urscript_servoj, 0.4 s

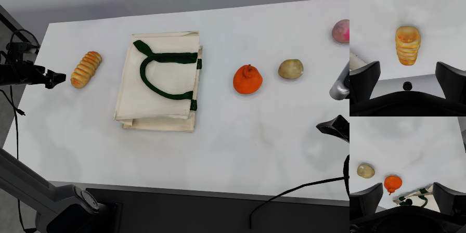R joints -2 76 -40 33 50 -74, 243 -211 212, 26 41 -87, -82 57 2, 87. L joints 45 125 -87 -48 50 96, 411 553 128, 56 -22 -80, 35 94 -2, 85. Camera -4 1 726, 40 21 -89, 9 -98 -18
servoj([-0.0379, 1.3239, -0.7057, 0.5802, 0.8722, -1.2912]) # right
rq_move(31) # right
servoj([0.7910, 2.1740, -1.5134, -0.8324, 0.8775, 1.6683]) # left
rq_move(36) # left

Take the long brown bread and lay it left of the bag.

rq_move(30) # right
servoj([0.7946, 2.1752, -1.5195, -0.8401, 0.8842, 1.6683]) # left
rq_move(34) # left
